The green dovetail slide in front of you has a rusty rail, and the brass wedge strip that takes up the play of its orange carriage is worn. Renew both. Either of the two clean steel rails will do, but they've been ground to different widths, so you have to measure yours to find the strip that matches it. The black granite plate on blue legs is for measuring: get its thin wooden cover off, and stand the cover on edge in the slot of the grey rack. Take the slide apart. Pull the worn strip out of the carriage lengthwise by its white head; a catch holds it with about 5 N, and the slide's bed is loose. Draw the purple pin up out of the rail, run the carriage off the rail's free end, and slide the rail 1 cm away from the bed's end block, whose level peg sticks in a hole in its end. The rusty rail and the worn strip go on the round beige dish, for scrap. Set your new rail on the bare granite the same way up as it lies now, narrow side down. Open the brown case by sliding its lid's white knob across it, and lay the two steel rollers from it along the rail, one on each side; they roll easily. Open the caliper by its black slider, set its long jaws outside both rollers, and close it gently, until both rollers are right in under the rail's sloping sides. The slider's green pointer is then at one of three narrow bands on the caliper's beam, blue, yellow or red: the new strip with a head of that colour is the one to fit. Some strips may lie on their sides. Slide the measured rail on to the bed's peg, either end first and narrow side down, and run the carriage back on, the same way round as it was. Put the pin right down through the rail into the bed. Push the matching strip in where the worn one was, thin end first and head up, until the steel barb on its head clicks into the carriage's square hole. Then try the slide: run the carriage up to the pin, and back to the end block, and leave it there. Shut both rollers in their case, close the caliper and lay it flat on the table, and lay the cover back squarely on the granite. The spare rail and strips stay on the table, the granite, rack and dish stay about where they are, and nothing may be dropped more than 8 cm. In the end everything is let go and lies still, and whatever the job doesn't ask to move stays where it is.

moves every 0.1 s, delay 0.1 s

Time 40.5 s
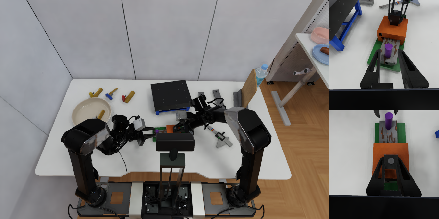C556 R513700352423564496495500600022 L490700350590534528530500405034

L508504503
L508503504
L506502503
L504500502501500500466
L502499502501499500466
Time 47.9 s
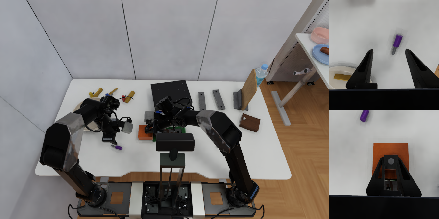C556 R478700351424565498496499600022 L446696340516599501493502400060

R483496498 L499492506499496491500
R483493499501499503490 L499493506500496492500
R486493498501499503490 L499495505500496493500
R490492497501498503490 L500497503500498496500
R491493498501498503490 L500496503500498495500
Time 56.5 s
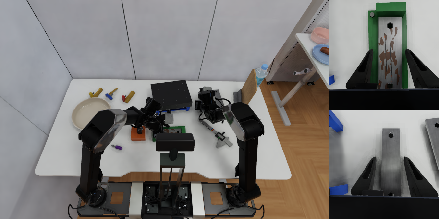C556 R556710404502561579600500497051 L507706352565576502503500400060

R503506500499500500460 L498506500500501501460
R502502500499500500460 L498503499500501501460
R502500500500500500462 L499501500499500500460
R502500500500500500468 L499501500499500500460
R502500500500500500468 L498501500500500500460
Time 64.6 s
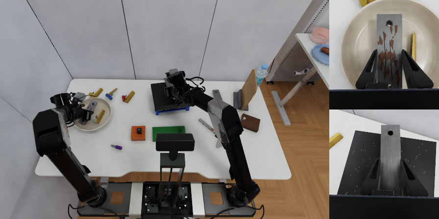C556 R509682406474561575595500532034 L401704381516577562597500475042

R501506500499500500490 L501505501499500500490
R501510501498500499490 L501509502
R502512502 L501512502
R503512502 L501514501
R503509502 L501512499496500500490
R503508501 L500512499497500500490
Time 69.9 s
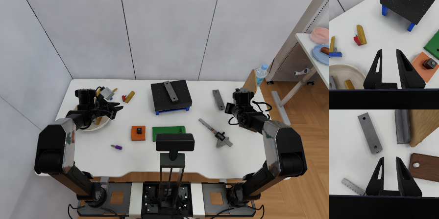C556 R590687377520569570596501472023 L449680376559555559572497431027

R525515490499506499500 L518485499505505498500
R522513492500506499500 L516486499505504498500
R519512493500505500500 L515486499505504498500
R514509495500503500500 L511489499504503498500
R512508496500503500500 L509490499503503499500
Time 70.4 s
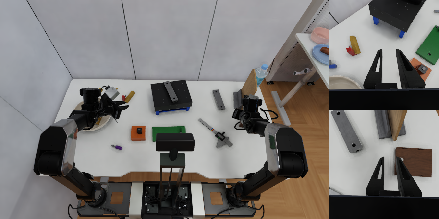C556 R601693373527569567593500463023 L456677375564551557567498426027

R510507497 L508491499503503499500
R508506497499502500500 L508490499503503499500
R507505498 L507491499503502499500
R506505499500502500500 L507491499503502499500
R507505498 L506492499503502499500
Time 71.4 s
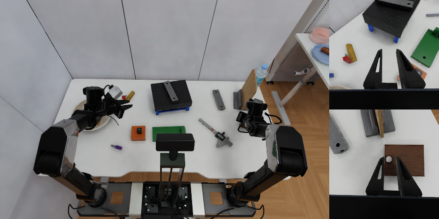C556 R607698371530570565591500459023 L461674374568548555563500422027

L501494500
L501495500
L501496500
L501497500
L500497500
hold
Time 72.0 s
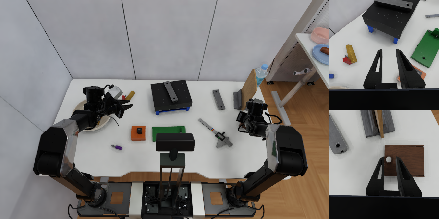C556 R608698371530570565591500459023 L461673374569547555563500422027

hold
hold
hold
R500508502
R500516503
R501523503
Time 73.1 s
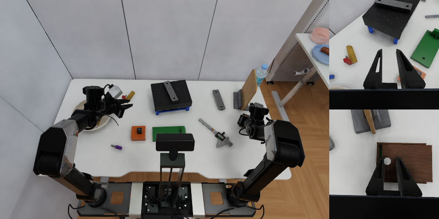C556 R613706370529570565592500460023 L461673374569547555563500422027

R526499487
R525498488
R527498487
R526498488
R518498492
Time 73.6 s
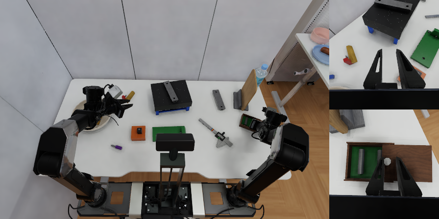C556 R626706364529570565591500459023 L461673374569547555563500422027

R507498497
R503499499
R499493501
R497487502
R496482503
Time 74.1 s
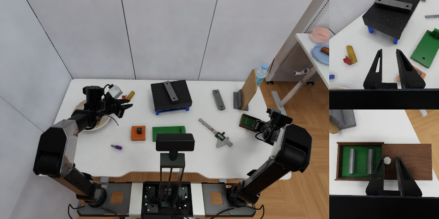C556 R629705363529571564591500458023 L461673374569547555563500422027

R496480504
R489488504
R485495505
R483500504
R489501502
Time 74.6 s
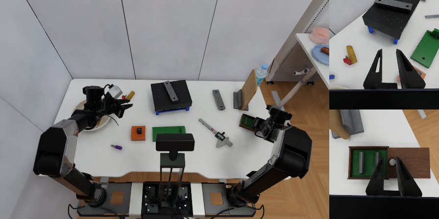C556 R626700364530570565591500458023 L461673374569547555563500422027

R491499502
R492499502
R490499503
R490500503
R490499503
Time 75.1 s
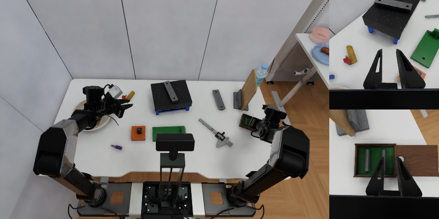C556 R622701364530570565591500458023 L461673374569547555563500422027

R490499502
R493499501
R496499501
R498498501
R498498501
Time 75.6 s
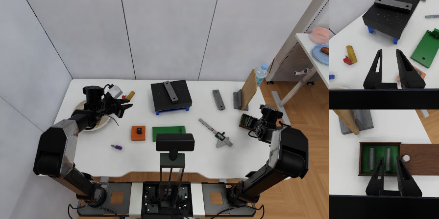C556 R620701365530570565591500458023 L461673374569547555563500422027

R498498501
R498499501
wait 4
R501507502
R501513503
R500518502
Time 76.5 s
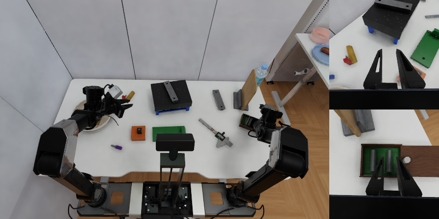C556 R620701366530569566591500458022 L461673374569547555563500422027

R500518500
R500511500
R500509500
R500508500
R500510499
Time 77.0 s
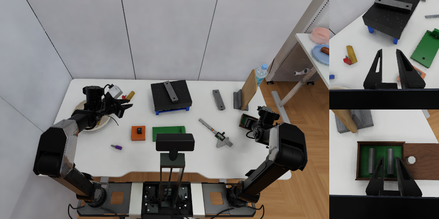C556 R620706367530569566591500458022 L461673374569547555563500422027

R500511499
R500511499
R500509499
R500505499499501500478
R500502500500501500478
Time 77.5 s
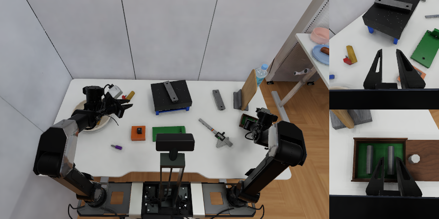C556 R620710366530569565591500458017 L461673374569547555563500422027

R499502500500500500490
R499502500500499500490
R499502500499499501490
hold
hold
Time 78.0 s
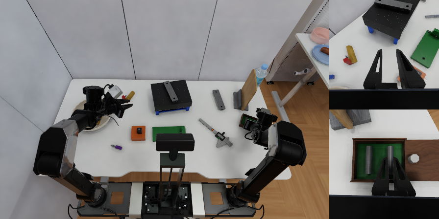C556 R620710366531569566590500457011 L461673374569547555563500422027

R500502499
hold
hold
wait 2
R500487500
R500474500
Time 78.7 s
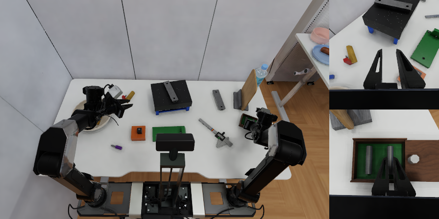C556 R620710367530570565591500458011 L461673374569547555563500422027

R487463504502497499490
R475456511504495498490
R460458514504492498490
R453461515504490498490
R455468513504491499490
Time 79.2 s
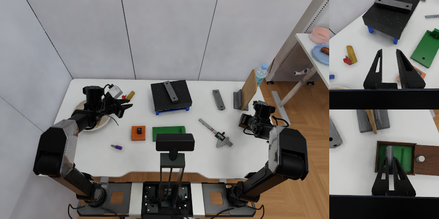C556 R609697368524572565594500465011 L461673374569547555563500422027

R460473512503492499490
R463477510502493499490
R477483508503495499490
R476485508503495500490
R471485508503495500490
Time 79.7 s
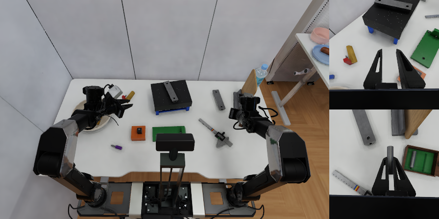C556 R592689372517571568597500477011 L461673374569547555563500422027

R463482511503493500490
R476487508502496499490
R476489508502496499490
R470489508502495500490
R462486510502493501490
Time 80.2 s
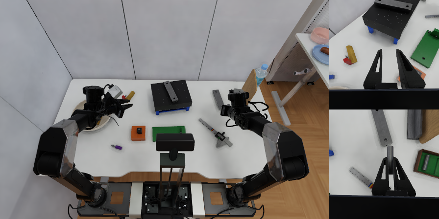C556 R579685375511571570599499485011 L461673374569547555563500422027

R475488507502496500490
R475489508503496500490
R470489508502495500490
R462488510502494500490
R475490508502496500490
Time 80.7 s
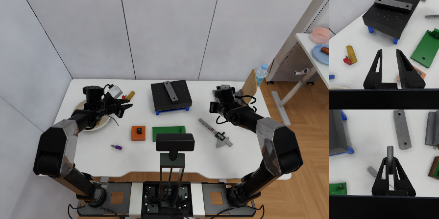C556 R566682377505571570600500493011 L461673374569547555563500422027

R474491507502496500490
R470490508502495500490
R461488510503493501490
R474491507502496501490
R475491507502497500490
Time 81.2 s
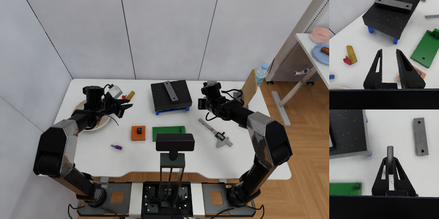C556 R550679381498571571600500503011 L461673374569547555563500422027

R470490508502496500490
R460489511503493501490
R474492507502496501490
R475493507502496501490
R469491508502495501490
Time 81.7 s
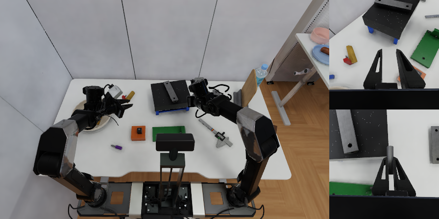C556 R537677384493571570599499511011 L461673374569547555563500422027

R460489510503493501490
R474493506502496500490
R474495506502496500490
R469495508502495501490
R462494510502493501490
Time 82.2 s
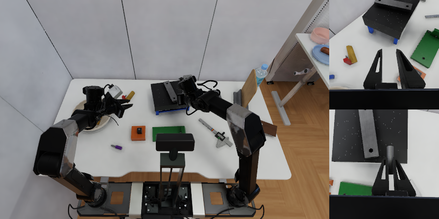C556 R524676387487571569598500519011 L461673374569547555563500422027

R465501508501494501490
R470503507502495501490
R476503506502496501490
R483501505502497501490
R487500504502497501490
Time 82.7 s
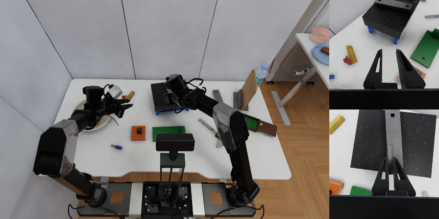C556 R511678390480571568596500528011 L461673374569547555563500422027

R489500503502498501490
R490499503502499501490
R491499503502499501490
R492499503
R492499503503499501490
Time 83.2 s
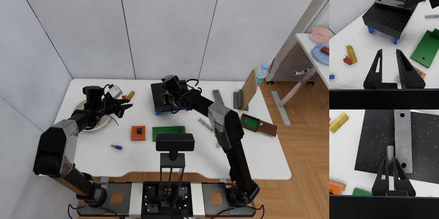C556 R506682391478571567595500531011 L461673374569547555563500422027

R492498503503498501490
R493498502
R496497501
R498495501
R499494501
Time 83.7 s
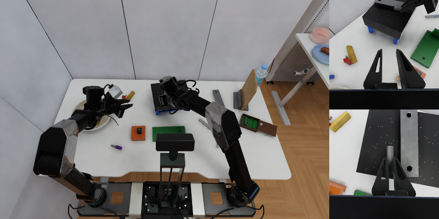C556 R503684391477571567594499533011 L461673374569547555563500422027

R499493501
R499493501
R499494501
R500496501
R500498501
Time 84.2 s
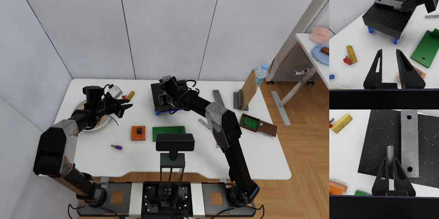C556 R503683392476570567594500534011 L461673374569547555563500422027

hold
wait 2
R501505500
R502510501
R503513500
R503512501
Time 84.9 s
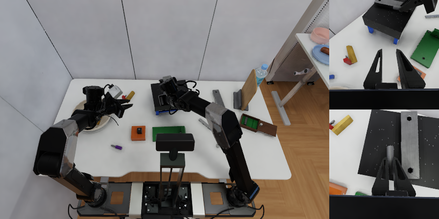C556 R503684392476569568594500533011 L461673374569547555563500422027

R503507501
R502506501
R502507501
R502509501
R502509501
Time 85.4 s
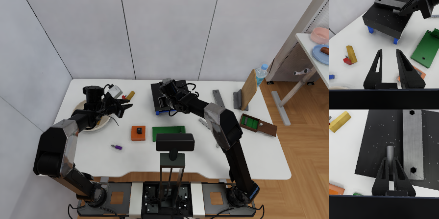C556 R503687392476569568594500534011 L461673374569547555563500422027

R502506501499501500514
R502503501499501500508
R502503501499501499505
R502503500
R502503500
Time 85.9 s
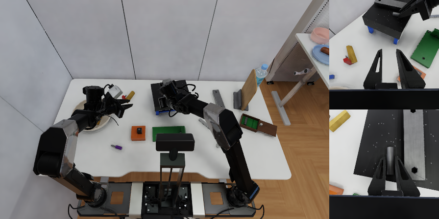C556 R503688392476569569594500534019 L461673374569547555563500422027

R502504500
R501503500
R501503500
hold
hold
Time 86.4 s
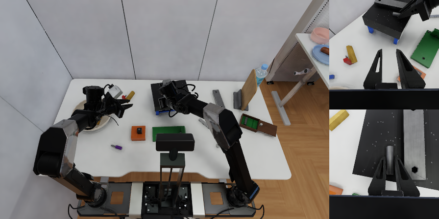C556 R503688392476569568594500533018 L461673374569547555563500422027

hold
R500490501
R500481500
R507471500501501501500
R514467498501503501500
R526473496501505501500
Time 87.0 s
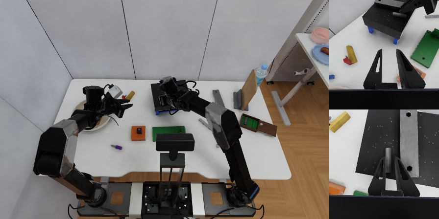C556 R505683391478570567595499532018 L461673374569547555563500422027

R533481494501507501500
R538489492500507500500
R538493491500507500500
R539493492501508500500
R538493492501507500500
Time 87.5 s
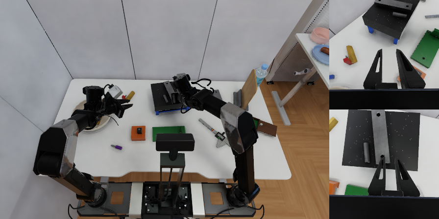C556 R520676388485570570598500522018 L461673374569547555563500422027

R538496491500507500500
R539499491500508500500
R538500491500507500500
R538501491500507500500
R538502491501507500500
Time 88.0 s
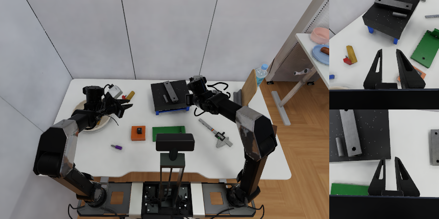C556 R538675385493570571600500510018 L461673374569547555563500422027

R537503491501507500500
R538505491500507500500
R538506491500507500500
R538506491500507500500
R537507491500507500500
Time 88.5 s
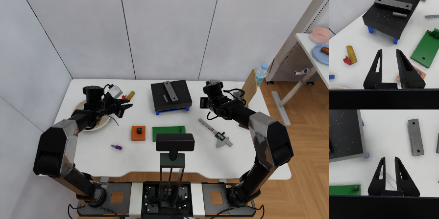C556 R556678381502570572600500497018 L461673374569547555563500422027

R538507491500507500500
R537508491500507500500
R537509491501507500500
R537510491501507499500
R536511491500507499500
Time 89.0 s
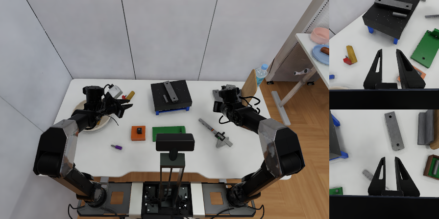C556 R573682377510569571599500485018 L461673374569547555563500422027

R536512491500507500500
R536513492500508500500
R536513491500508500500
R534515491500507500500
R534517491500507500500
